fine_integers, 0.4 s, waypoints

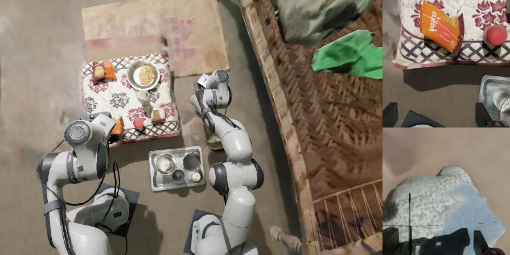R 717 -52 97, -2 0 -100, 91 42 -2, 88. L 287 345 401, -1 0 -100, 48 -88 0, 88. Camera 289 115 1386, 17 -10 -98, 28 -95 15
71657,-5160,9748,-16760,-26347,233,8787,28722,34454,40141,-30400,-7824,75,8840

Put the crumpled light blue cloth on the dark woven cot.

72952,-5163,7011,-16499,-26712,42,8839,28721,34462,40136,-30396,-7825,99,8836
